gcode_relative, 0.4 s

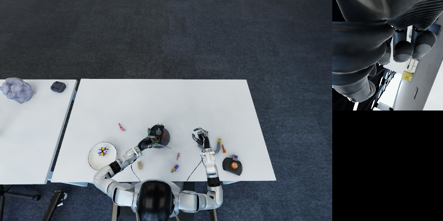R 336 -166 262, 27 92 29, 87 -36 33, 16, tips -41 79 127, -39 108 127, -32 75 77, -47 78 73, -57 81 60. L 271 34 220, -14 -78 61, 93 -31 -18, 13, tips 15 82 129, 12 109 128, 14 81 76, 29 84 75, 42 84 66. Camera -6 -28 1121, 48 2 -88, 8 -100 2

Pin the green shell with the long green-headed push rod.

T1 G91 G1 X11.6 Y-35.7 Z6.8 A-6.6 B-7.3 C-11.9 S20.0
T2 G91 G1 X20.3 Y1.8 Z0.7 A27.7 B-11.2 C-6.3 S0.0
